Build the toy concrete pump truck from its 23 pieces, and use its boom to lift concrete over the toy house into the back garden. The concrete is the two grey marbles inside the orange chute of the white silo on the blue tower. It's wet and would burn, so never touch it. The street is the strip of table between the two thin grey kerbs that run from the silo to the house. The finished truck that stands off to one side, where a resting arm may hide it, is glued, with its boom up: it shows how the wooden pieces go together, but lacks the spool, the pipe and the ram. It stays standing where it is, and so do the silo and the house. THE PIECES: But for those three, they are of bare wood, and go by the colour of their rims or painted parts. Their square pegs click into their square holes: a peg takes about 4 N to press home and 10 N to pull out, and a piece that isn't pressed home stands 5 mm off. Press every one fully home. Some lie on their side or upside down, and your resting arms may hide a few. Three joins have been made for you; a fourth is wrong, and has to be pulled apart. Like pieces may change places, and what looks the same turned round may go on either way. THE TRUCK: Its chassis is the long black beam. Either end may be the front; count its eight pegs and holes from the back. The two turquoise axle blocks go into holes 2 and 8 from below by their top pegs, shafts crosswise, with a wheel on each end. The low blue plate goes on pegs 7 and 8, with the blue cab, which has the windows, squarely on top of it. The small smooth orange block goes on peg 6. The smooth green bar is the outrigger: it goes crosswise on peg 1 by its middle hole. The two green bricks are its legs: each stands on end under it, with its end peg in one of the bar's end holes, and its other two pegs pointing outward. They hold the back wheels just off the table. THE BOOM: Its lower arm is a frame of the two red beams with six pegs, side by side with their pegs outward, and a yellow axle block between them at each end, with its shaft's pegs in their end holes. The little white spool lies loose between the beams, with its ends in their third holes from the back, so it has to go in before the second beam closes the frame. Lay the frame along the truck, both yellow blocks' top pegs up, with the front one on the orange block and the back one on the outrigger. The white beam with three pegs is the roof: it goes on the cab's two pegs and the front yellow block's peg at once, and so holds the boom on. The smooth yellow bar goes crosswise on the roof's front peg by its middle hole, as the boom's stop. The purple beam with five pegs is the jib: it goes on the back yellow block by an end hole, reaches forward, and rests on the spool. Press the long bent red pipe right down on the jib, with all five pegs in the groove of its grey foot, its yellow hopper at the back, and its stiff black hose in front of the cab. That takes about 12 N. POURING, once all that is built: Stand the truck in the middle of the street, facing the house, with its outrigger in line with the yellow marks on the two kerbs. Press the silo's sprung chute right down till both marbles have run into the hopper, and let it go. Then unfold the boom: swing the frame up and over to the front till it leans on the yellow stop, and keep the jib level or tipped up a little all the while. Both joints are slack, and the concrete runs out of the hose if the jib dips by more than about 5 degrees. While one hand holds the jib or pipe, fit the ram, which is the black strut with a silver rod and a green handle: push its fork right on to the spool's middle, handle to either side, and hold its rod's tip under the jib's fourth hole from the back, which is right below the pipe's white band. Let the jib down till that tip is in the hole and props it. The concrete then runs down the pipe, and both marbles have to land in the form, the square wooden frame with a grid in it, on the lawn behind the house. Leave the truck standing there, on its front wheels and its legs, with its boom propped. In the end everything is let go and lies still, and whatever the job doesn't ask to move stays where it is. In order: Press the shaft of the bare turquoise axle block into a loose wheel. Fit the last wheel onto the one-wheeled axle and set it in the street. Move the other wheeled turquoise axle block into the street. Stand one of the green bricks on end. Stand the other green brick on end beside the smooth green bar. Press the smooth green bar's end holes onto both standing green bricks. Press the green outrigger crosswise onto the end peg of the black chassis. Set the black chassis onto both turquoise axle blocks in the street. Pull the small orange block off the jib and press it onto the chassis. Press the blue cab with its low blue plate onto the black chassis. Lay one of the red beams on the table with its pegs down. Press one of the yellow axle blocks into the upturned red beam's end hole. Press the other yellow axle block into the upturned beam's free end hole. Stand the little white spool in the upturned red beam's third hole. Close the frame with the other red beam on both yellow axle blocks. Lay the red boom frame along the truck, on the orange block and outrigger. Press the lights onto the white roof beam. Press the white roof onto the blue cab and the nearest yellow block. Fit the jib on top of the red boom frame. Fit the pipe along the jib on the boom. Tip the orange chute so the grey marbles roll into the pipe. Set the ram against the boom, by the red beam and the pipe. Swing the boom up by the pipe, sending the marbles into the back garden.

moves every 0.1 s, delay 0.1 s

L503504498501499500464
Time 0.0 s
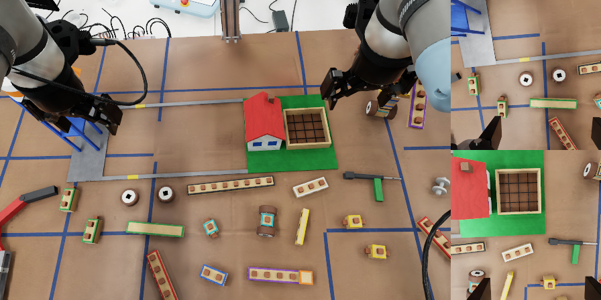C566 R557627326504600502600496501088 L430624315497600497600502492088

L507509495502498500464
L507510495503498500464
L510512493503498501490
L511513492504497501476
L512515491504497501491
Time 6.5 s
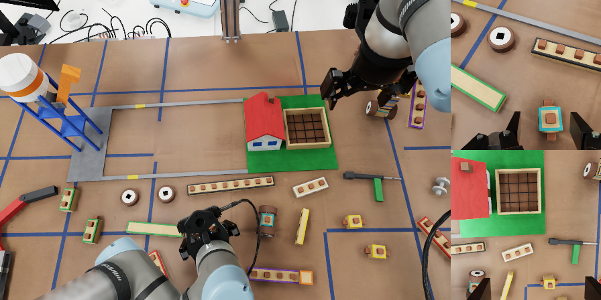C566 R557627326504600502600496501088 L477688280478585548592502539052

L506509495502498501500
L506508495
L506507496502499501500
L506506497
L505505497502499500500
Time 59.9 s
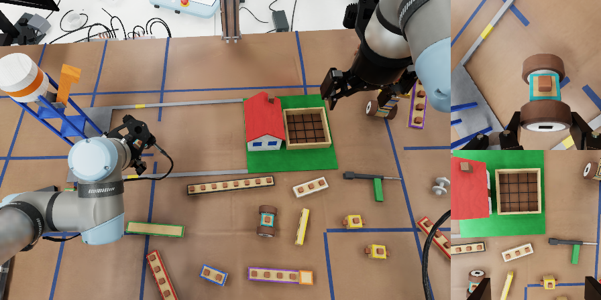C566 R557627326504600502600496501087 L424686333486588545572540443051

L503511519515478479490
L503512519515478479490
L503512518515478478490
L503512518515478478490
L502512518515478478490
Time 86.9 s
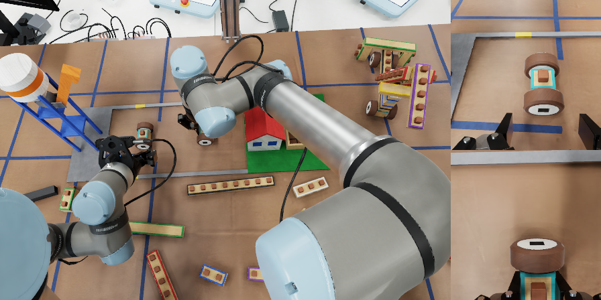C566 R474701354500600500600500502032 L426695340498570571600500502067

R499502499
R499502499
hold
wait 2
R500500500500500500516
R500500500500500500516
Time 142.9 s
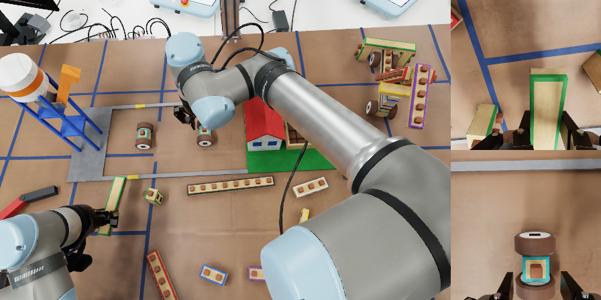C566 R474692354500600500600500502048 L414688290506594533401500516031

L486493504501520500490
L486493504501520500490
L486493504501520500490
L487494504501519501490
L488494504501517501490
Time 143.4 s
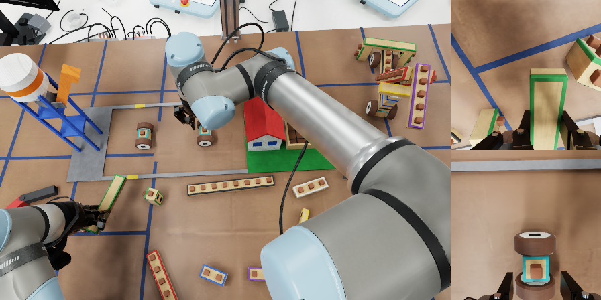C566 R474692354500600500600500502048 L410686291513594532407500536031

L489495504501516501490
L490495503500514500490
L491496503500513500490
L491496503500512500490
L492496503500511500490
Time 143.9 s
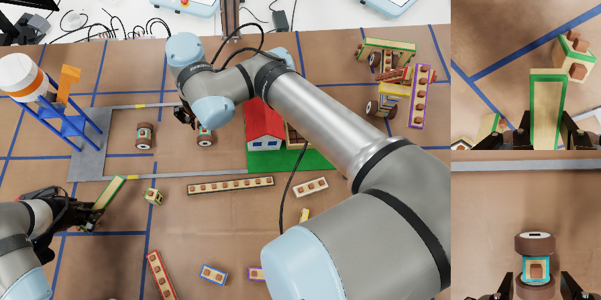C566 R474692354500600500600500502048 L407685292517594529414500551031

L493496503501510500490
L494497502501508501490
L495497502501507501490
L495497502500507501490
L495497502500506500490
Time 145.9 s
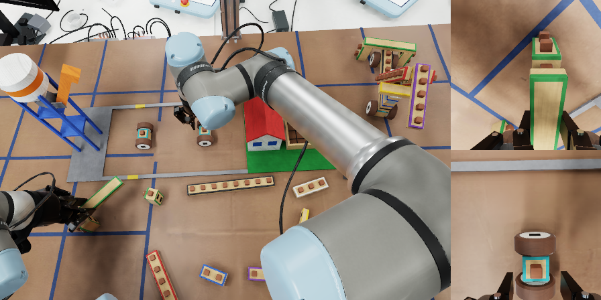C566 R474692354500600500600500502048 L402683293524594524429500570031

hold
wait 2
L500501500
L500503500
L500505500
L500506499
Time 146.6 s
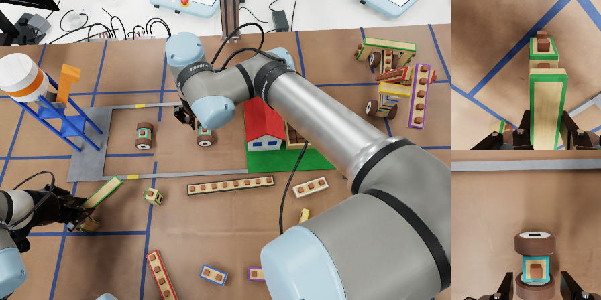C566 R474692354500600500600500502048 L402683294524594524429500571031

L501506499
L501505499
L501505499
L501505499
L501504499
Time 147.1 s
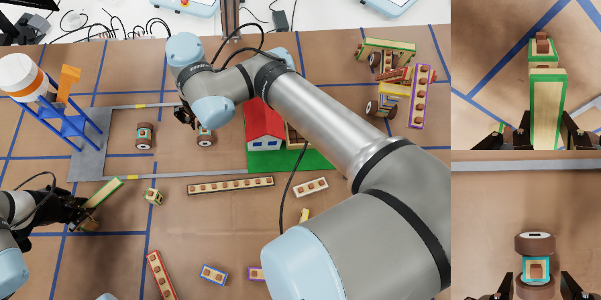C566 R474692354500600500600500502048 L401684294524594525429500571031

L501504499
L501504498
L501504498
L501505498
L501505499
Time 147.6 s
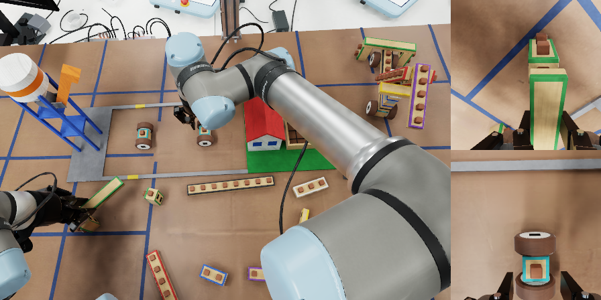C566 R474692354500600500600500502048 L402685294524594525429500571031

L501505499
L501504499
L501504499
L501505499
L501505499
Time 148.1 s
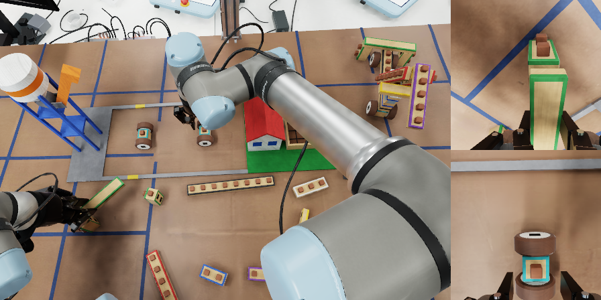C566 R474692354500600500600500502048 L401686294524594525429500571031

L501504499
L501504498
L501504498
L501503498
L501503498
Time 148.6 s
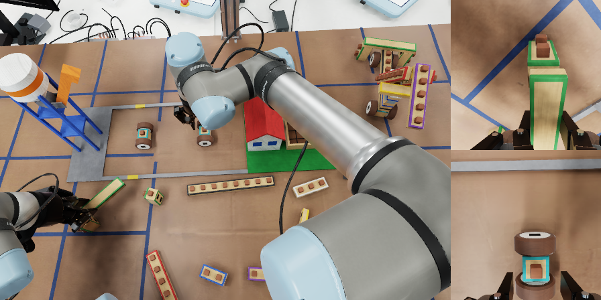C566 R474692354500600500600500502048 L401687294524594525429499571031

L501503498
L501502498
L501502498
L501502498
L501502498
L501502498
L502499497
L503497496
L505496495
L505495494
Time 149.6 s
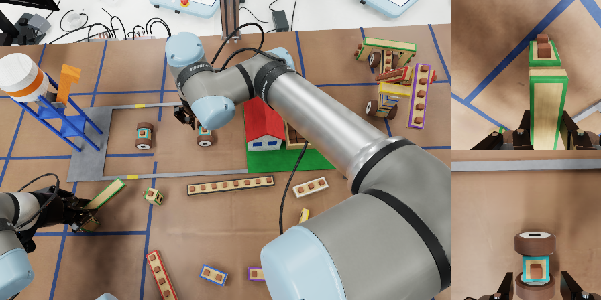C566 R474692354500600500600500502048 L402687294524594525429500571031

L506496494
L506497494
L506498494
L506499494
L505499494
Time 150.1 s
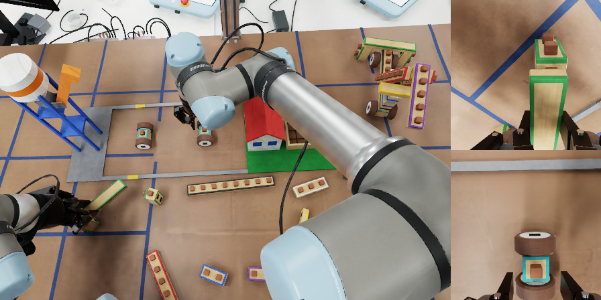C566 R474692354500600500600500502048 L403686292524594525429500571031

L505499495
L504499495
L504499495
L504500496
L504500496
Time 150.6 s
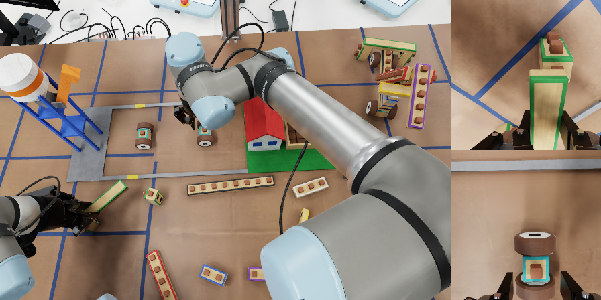C566 R474692354500600500600500502048 L404685291524594525429500571031

L504501496
L504501496
L504501496
L504501495
L504501495
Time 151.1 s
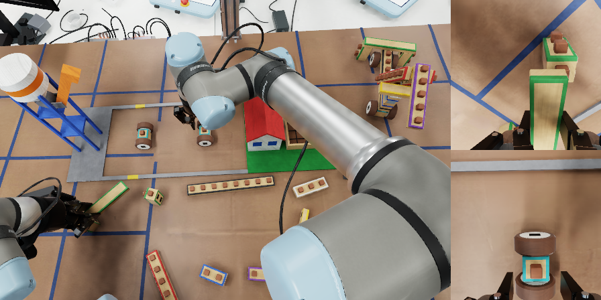C566 R474692354500600500600500502048 L405685291524594525429500571031

L504501495
L503501496
L503501497
L502501497
L502501498
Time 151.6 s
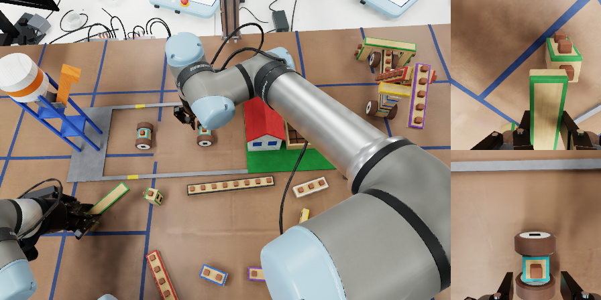C566 R474692354500600500600500502048 L406685290524594525429500571031

L501501498
hold
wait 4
L497500503
L495500505
L493500506
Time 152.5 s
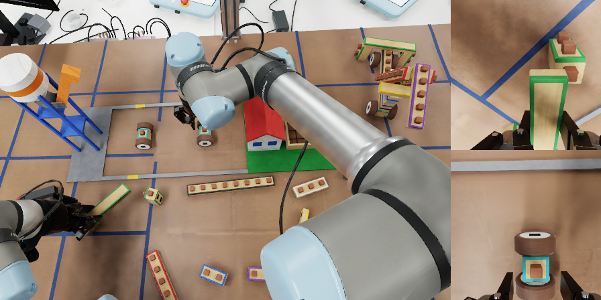C566 R474692354500600500600500502048 L406685289524594524429500571031

L491500508
L491500508
L492500506
L493500506501499501490
L494500505
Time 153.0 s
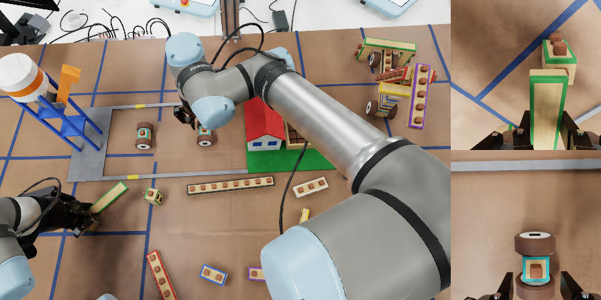C566 R474692354500600500600500502048 L404686291524594524429500571031

L494500505
L494500505
L494501505
L494500505
L495500505
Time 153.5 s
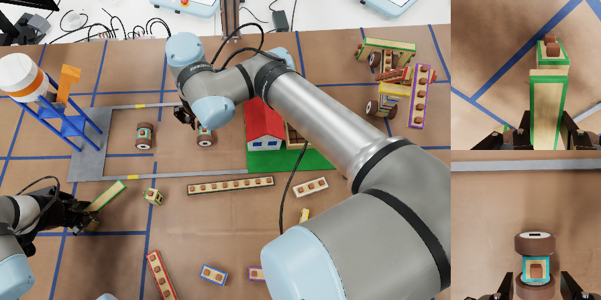C566 R474692354500600500600500502048 L403686292524594525429499570031

L495500504
L496500504
L497500503
L497501502
L498502502
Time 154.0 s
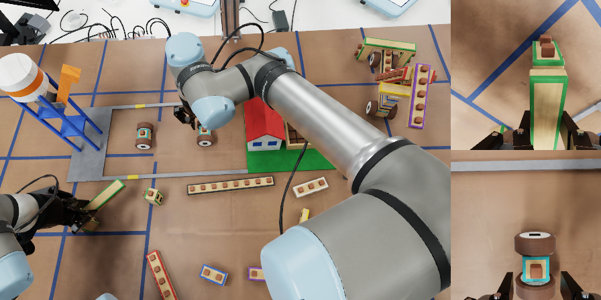C566 R474692354500600500600500502048 L402686293524594525429499570031

L498502501
L499502501
L499503501
L500504500
L500504500
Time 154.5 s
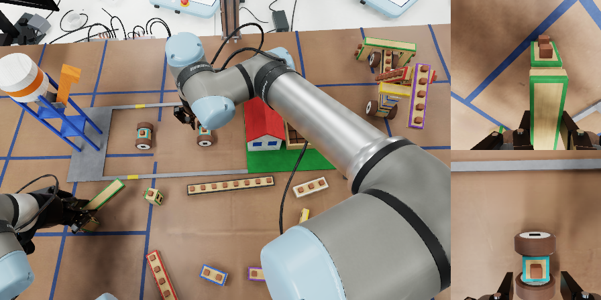C566 R474692354500600500600500502048 L402687293523594525429499570031

L500503500
L500503500
L500503500
L500502500
hold
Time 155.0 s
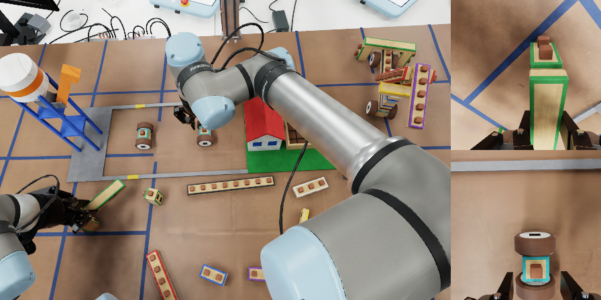C566 R474692354500600500600500502048 L402687293523594525429499570031

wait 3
L500499500
L500497500
L500494500
L500491500
L499491501
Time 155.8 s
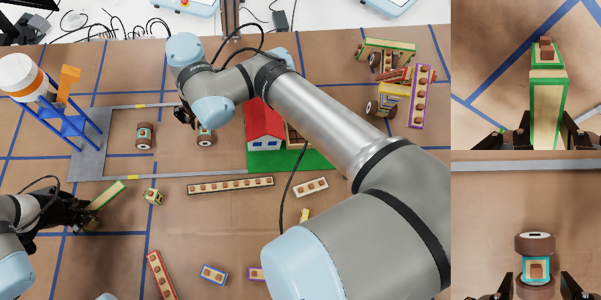C566 R474692354500600500600500502048 L402687293524594525429499570031

L499492502
L499494502
L499496502
L499497501
L499498501
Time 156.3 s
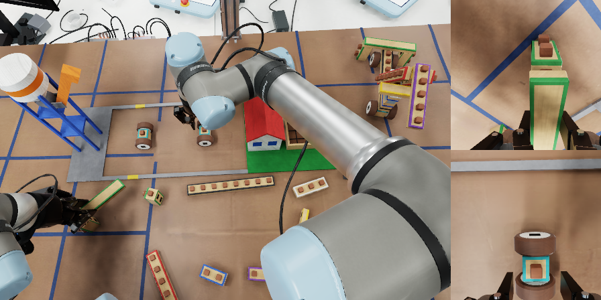C566 R474692354500600500600500502048 L402686293524594525429499570031

L500498501
hold
hold
hold
hold
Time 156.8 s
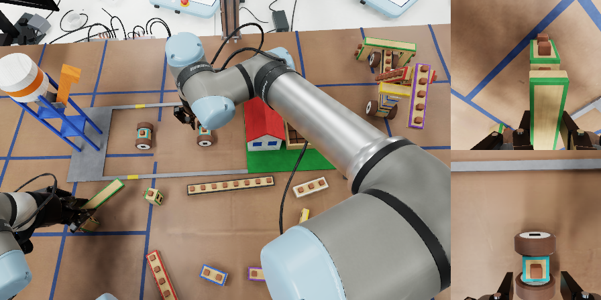C566 R474692354500600500600500502048 L402685293523594525429499570031

hold
L501501500502500497490
L501501501505501494490
L502502501507501493490
L502503501507501492490
L502503501506501494490
L502503500504501496490
L501503500502500497490
